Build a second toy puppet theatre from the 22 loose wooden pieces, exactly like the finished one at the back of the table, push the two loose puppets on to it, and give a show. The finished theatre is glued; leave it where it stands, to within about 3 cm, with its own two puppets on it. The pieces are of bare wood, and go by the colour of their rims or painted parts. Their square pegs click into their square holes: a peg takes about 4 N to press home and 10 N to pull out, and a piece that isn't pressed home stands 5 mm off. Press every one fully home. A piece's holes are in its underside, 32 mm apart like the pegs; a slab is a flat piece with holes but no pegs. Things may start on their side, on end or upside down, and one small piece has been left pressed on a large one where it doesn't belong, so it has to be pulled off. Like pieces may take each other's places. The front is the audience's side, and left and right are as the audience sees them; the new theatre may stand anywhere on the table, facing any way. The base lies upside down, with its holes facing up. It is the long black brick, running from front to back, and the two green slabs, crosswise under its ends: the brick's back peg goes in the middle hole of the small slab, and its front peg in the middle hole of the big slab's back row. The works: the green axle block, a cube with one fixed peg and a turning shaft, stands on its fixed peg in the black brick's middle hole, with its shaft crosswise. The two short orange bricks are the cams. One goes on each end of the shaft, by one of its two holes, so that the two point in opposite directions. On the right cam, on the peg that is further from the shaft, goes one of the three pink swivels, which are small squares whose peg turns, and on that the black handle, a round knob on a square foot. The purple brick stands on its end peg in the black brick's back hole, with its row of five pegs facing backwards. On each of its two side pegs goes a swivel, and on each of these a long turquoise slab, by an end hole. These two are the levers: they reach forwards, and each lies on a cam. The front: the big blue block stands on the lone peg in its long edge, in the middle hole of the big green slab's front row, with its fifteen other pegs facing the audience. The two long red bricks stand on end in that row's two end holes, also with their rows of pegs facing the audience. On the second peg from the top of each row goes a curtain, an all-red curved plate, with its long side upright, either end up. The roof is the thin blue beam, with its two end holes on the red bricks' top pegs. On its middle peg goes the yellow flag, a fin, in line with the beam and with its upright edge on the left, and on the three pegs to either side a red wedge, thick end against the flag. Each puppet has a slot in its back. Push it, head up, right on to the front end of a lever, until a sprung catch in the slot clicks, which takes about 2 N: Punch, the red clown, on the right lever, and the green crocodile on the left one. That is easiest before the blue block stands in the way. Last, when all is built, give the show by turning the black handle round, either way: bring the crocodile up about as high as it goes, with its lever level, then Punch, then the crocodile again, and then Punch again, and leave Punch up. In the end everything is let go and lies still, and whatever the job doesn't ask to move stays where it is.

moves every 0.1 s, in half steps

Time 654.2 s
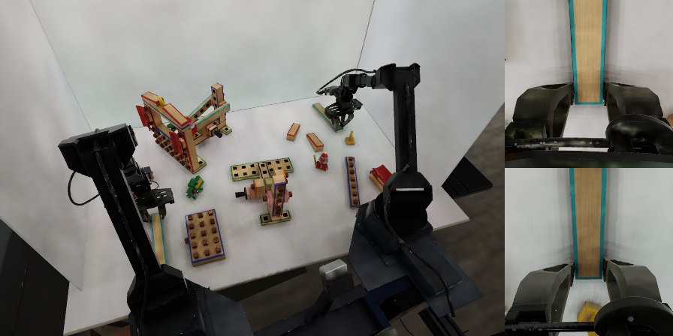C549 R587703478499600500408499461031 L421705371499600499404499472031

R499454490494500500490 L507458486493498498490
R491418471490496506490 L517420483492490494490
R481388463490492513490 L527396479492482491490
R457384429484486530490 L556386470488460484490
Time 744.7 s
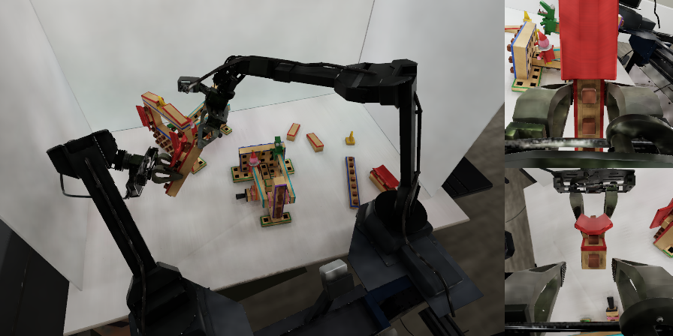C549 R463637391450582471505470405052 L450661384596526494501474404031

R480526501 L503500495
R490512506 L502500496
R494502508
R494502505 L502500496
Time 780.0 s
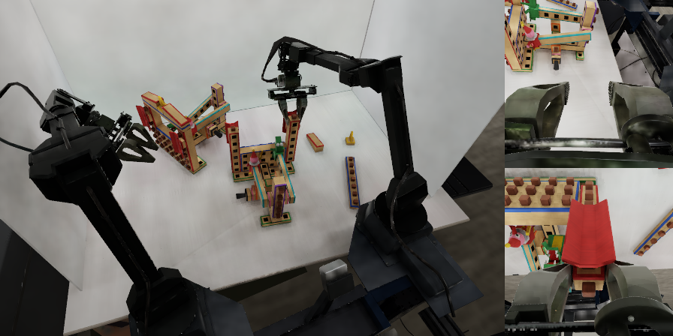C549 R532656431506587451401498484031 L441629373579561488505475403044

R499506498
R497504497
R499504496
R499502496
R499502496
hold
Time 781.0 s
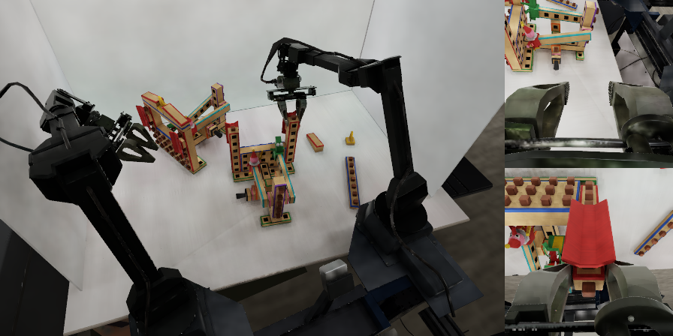C549 R532656431507587451401499484031 L441629373579561488505475403044

hold
hold
R500498500
hold
R501500502
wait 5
R501500504
R500500503
R500502503
R500502503
R500504503
R500506503
R500506503
R500506503
R501506502
R501508502
R500510500
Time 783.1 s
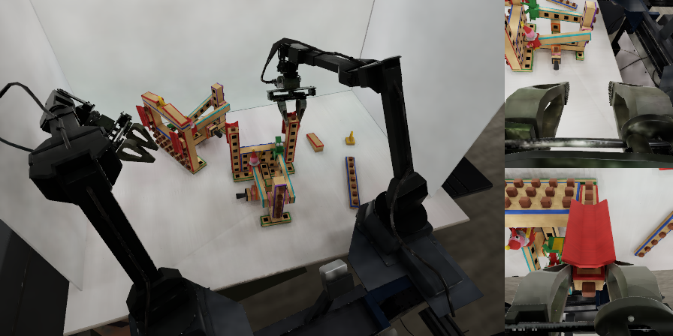C549 R532657431506587452401499484031 L441629373579561488505475403044

R501508502
R502508499
R502508499
R502508499
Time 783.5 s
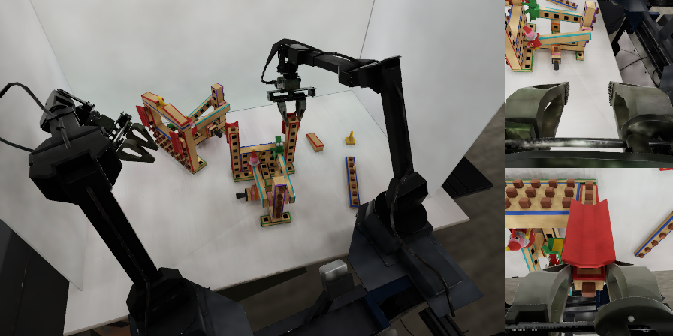C549 R532657431506587452401499484031 L441629373579561488505475403044

R503506500
R503506500
R503506500
R503506500
R502506499
R500506500
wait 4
R504506502
R507512505
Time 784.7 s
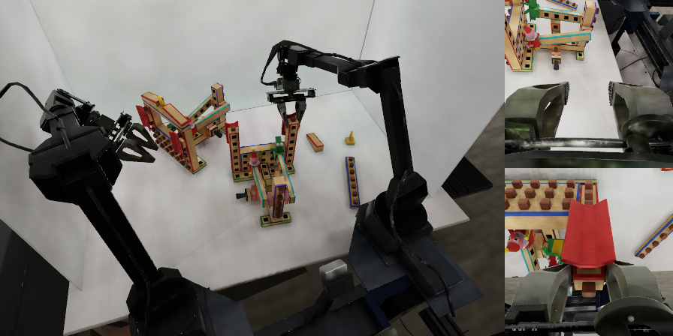C549 R531658431507587451401498484031 L441629373579561488505475403044

R507518505
R508522503499502498490
R508524503
R508522501
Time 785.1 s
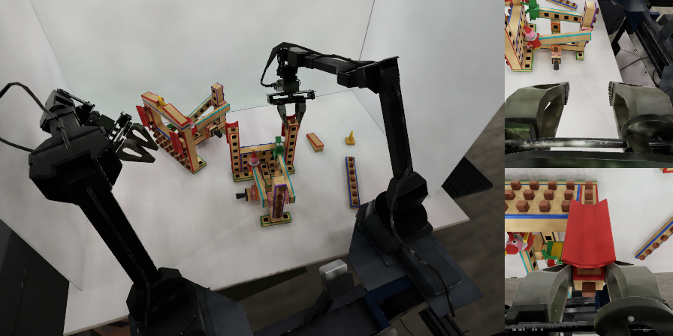C549 R532660431507587451401498483031 L441629373579561488505475403044

R508518501
R507516502
R507518502
R507518502
R508510503
R505504503
R505500503
R503496503500502500490
R504496505
R502496506
R504496505
R505496506
R504498505
R502496506
R504496505
R504498505
R503498503
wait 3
R500496503501498502514
R500498503500498500514
R497496503501498502512
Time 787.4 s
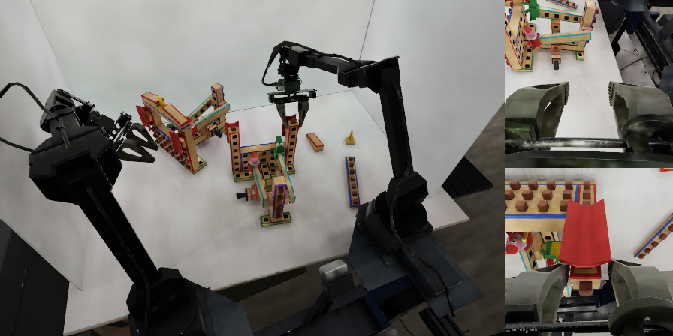C549 R533659432507587451401499484043 L441629373579561488505475403044

R494500500
R493502498
R495502497
R493502495
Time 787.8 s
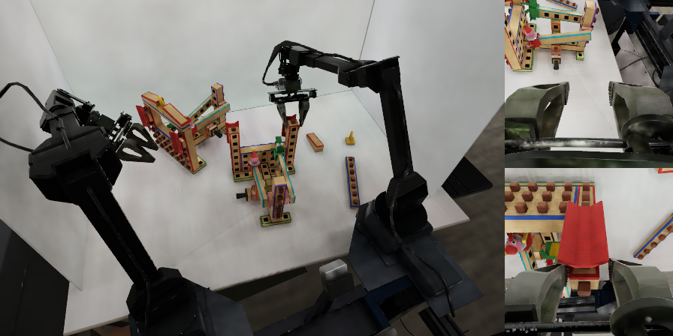C549 R533659432506587451401498484044 L441629373579561488505475403044

R495502497
R496500495
R498500494
R499502496
hold
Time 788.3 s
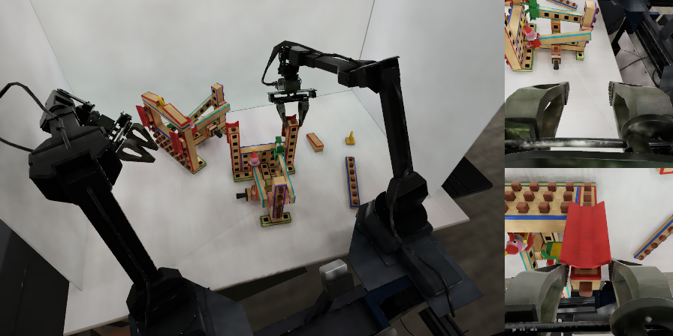C549 R532659432506587451401498484044 L441629373579561488505475403044

hold
hold
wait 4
R501484504499502498500
R502468509497502497500
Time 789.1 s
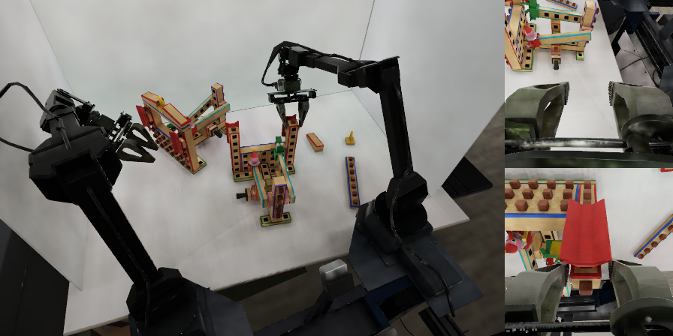C549 R532658431507586450401498483044 L441629373579561488505475403044

R500456521
R498454528
R508456543506506500500
R519454555510508502500
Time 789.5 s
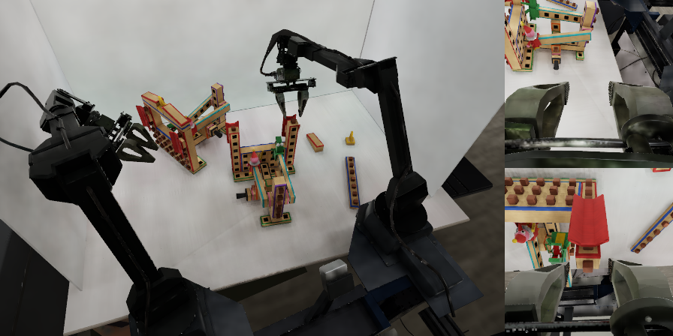C549 R532650435507587451401498483044 L441629373579561488505475403044

R566462565522518507506
R607472566532524509506
R636496544538528507500
R646518519535526504500
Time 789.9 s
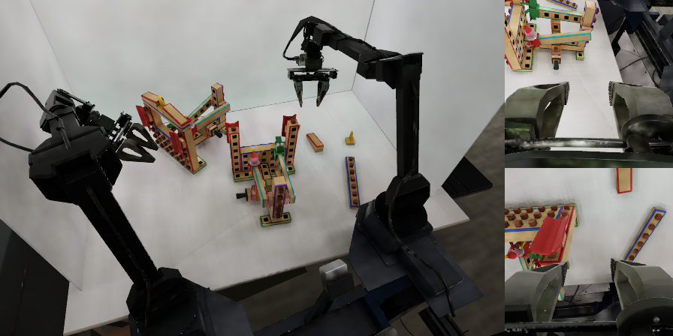C549 R549648443497594466400495495049 L441629373579561488505475403044

R640556485527522501500
R636580465520522499500
R629596442515520495500
R625602427512520495500
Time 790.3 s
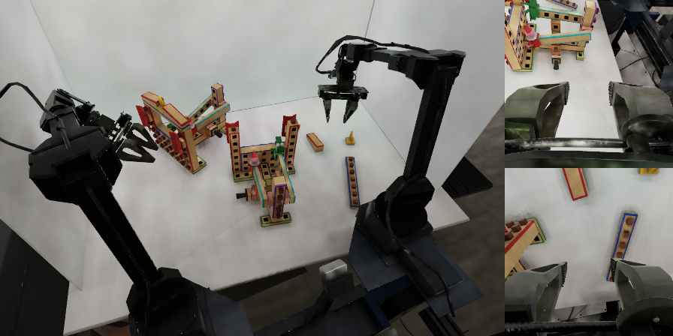C549 R571662436495597477400496506049 L441629373579561488505475403044

R607606410509516495500
R595610399505514496500
R567608403500510497500
R545606408497508497500
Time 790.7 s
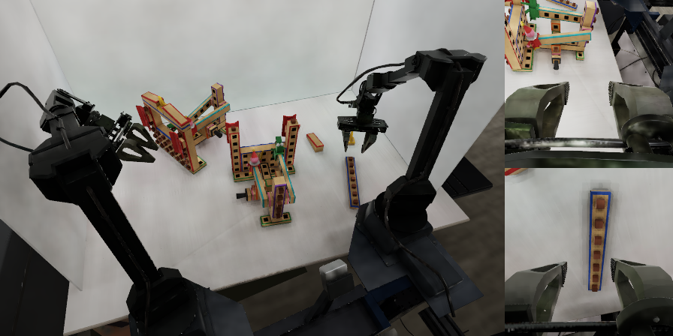C549 R585680420495598481401497513049 L441629373579561488505475403044

R521586426492504499500
R509568442486502499500
R506542464489502499500
R505524478492502499500
